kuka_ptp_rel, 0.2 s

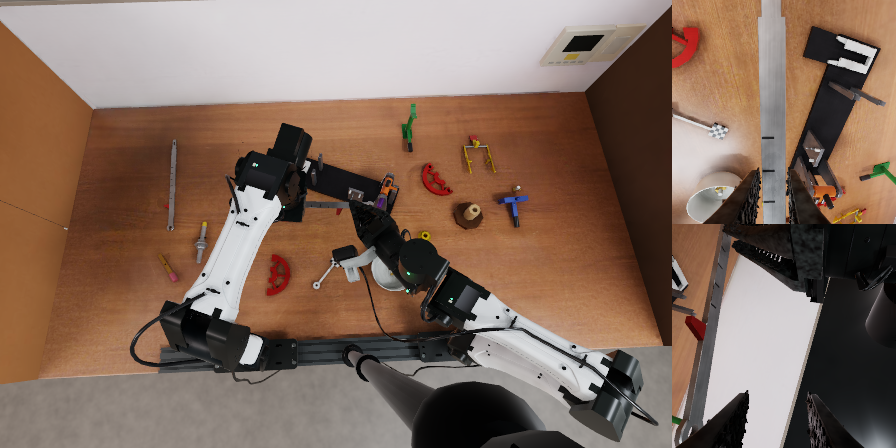R joints 51 58 40 8 17 -99, 268 3 314, 82 54 -17, 3 27 96, 31. L joints -21 95 94 -77 -2 -104, 317 131 233, 21 -5 -98, 97 -12 21, 13. Camera 29 56 949, 31 -2 -95, -5 -100 0

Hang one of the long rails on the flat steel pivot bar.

R: PTP_REL {A1 3.14, A2 -1.17, A3 -2.88, A4 3.21, A5 2.18, A6 -2.32}
R: GRIP(30.7)
L: PTP_REL {A1 -0.01, A2 -0.15, A3 -0.39, A4 0.66, A5 -0.05, A6 -0.10}
L: GRIP(0.0)
